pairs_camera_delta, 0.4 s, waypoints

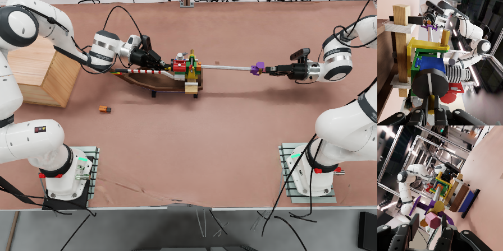R 357 -254 1046, -100 -4 -4, -4 -3 100, 38. L -100 -263 1029, 89 38 -24, -1 -52 -86, 13. Camera 1027, 0 -37 -93

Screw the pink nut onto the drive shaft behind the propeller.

R: position x=-2 y=+0 z=-2 rotation rx=+0.9 ry=+0.8 rz=+0.3 grip=+1 | L: position x=+1 y=+3 z=-3 rotation rx=-0.4 ry=+0.8 rz=+0.4 grip=-13
